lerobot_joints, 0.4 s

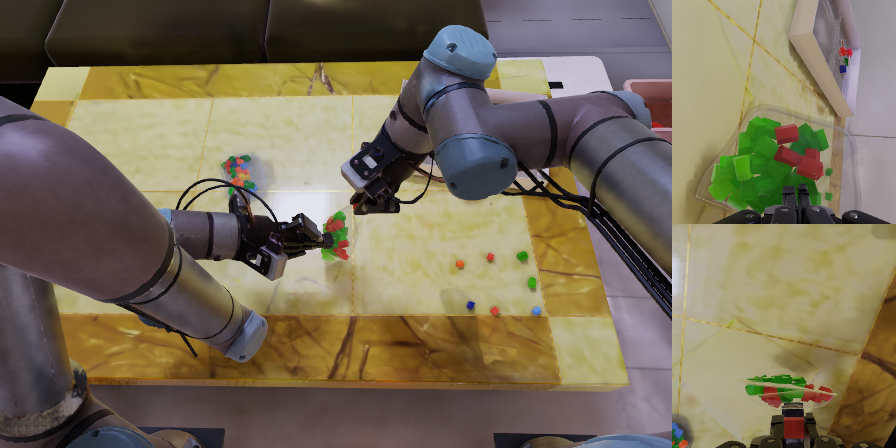R joints 98 -91 114 -111 -67 -95, 404 -6 198, -9 38 -92, -97 -23 0, 16. L joints 62 -62 147 -224 -129 -241, 384 56 106, 21 -84 -50, 12 -49 87, 4. Camera 1 -1 857, 49 5 -87, 2 -100 -4
{"right_j1.pos": 98.5, "right_j2.pos": -91.1, "right_j3.pos": 114.3, "right_j4.pos": -110.8, "right_j5.pos": -67.3, "right_j6.pos": -94.7, "right_grip.pos": 18, "left_j1.pos": 61.6, "left_j2.pos": -62.4, "left_j3.pos": 146.7, "left_j4.pos": -224.4, "left_j5.pos": -129.2, "left_j6.pos": -240.8, "left_grip.pos": 4}

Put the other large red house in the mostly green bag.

{"right_j1.pos": 99.7, "right_j2.pos": -87.0, "right_j3.pos": 117.3, "right_j4.pos": -118.6, "right_j5.pos": -67.2, "right_j6.pos": -93.8, "right_grip.pos": 1, "left_j1.pos": 61.6, "left_j2.pos": -62.4, "left_j3.pos": 146.7, "left_j4.pos": -224.4, "left_j5.pos": -129.2, "left_j6.pos": -240.8, "left_grip.pos": 0}
